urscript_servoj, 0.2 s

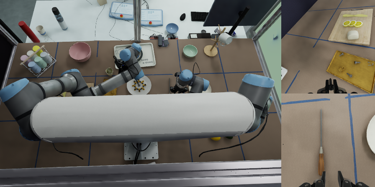R joints 34 -81 123 -92 112 70, 352 -302 142, 0 0 -100, -9 -100 0, 30. L joints -40 -156 -71 -36 -119 -145, 458 153 185, -45 47 -76, 88 39 -28, 12. Camera -165 23 1438, 37 -2 -93, -4 -100 1
servoj([0.5967, -1.4053, 2.1387, -1.6099, 1.9533, 1.2183]) # right
rq_move(169) # right
servoj([-0.7048, -2.7178, -1.2353, -0.6323, -2.0828, -2.5385]) # left
rq_move(219) # left

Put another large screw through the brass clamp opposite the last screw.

servoj([-0.7028, -2.7270, -1.1605, -0.8268, -2.1437, -2.3404]) # left
rq_move(255) # left
